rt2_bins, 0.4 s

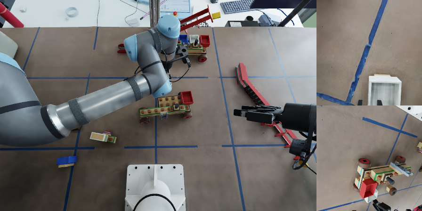R 308 -300 258, 35 63 -69, -32 77 55, 72. L 563 -51 67, -1 1 -100, -96 -28 1, 24. Camera 184 -5 699, 32 -2 -95, -3 -100 1

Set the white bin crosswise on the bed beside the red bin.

0 128 128 128 128 128 128 47 128 128 116 128 128 128 187
